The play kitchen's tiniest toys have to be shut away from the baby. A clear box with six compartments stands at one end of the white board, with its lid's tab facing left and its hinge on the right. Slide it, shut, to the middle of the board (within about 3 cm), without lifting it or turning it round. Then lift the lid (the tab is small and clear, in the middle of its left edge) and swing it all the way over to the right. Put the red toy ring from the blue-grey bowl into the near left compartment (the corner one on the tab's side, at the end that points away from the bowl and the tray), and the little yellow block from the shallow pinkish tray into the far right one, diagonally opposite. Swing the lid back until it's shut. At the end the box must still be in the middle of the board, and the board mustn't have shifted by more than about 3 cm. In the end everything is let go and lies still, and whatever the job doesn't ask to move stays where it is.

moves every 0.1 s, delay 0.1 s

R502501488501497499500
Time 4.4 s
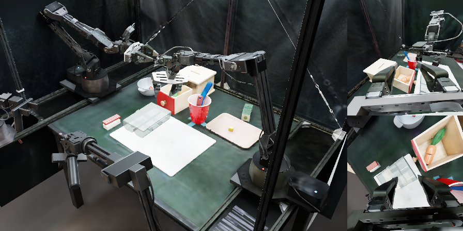C536 R489698557467591525592524533060 L482666589593505465465494407061

R504503475503494498500
R504499465505491498500 L496507495501502504500
R501493459507489499500 L492515491502503507500
R500492464506490499500 L490517489502504508500
R502495464506491499500 L487521485503506511500
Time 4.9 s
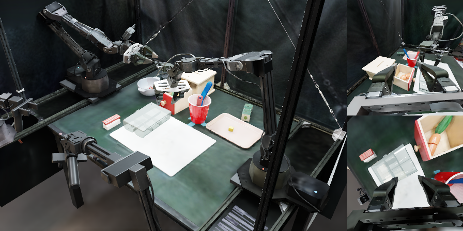C536 R492702544470592525589518543060 L480669588592511463463493407061

R505498462506491499500 L485525483504507513500
R505498465506491499500 L486524484505506513500
R506500465505491499500 L486524483505506513500
R509502464505491499500 L485523483506507513500
R509502468505493499500 L488518484505506511500
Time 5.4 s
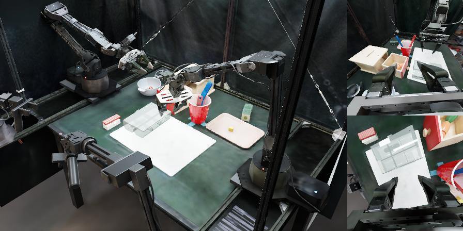C536 R495704530470591527583511554060 L475680582585530457458492410061

R510504467505493499500 L489516484505506511500
R513507465504492499500 L489517484506506512500
R511506468504492499500 L490515484506506511500
R513507469504493499500 L490515484507506511500
R515510467504493498500 L490516484508506512500
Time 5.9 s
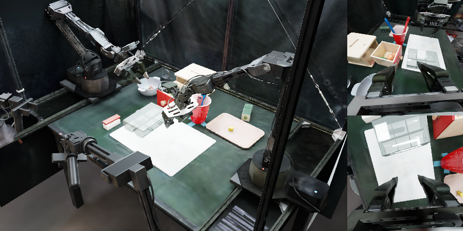C536 R501707515470591529577505564060 L469690576573551454451492413061

R514509470503493499500 L491513485507505511500
R511508473503493499500 L490515484509506512500
R511508476503494499500 L488518483511507513500
R507506483502496499500 L487520482512507515500
R503502491 L487519482513507515500
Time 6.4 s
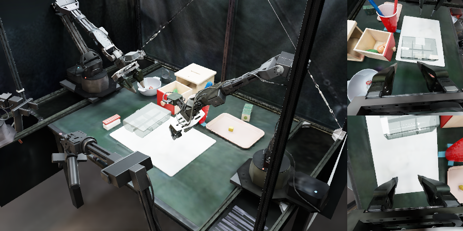C536 R506711505469590530572501570060 L463699571558570458446494416061

R500501497 L492510487508505510500
R500501498 L493508488507504508500
R499500498 L494507488507503507500
R499500498 L493508487508504507500
R499500498 L495505489506504505500
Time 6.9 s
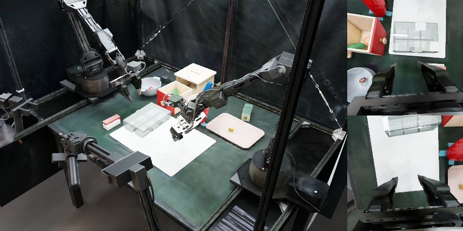C536 R506711504469590531571500571060 L459706567542584467442497419061

L497503491504503504500
L498502492504502503500
L498502492504502503500
L497502491504502503500
L498501491503502503500
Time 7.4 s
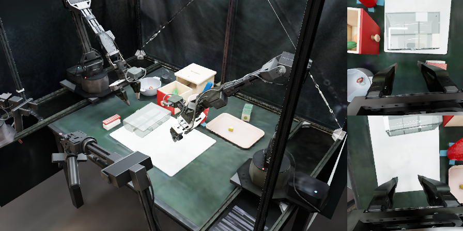C536 R506711503469590531571500571060 L457710565534590474439500421061

L499500492502502502500
L500497493
L501496494
L501495494
L501495495
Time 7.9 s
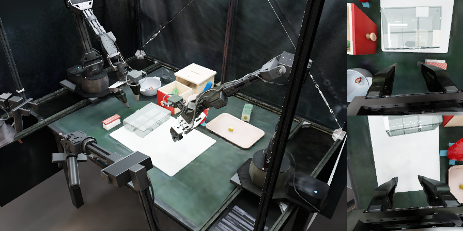C536 R506711503469590531571500571060 L456712564531592476438500421061

L501495495
L501496496
L501497497
L501498499
hold
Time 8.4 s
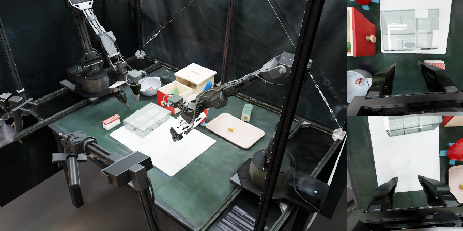C536 R506711503469590531571500571060 L456710563532591475438500422061

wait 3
L503511497502501502500
L506523495503502504500
L509530494504502504500
L512529493503500504500
L515520492502499503500
L516512491
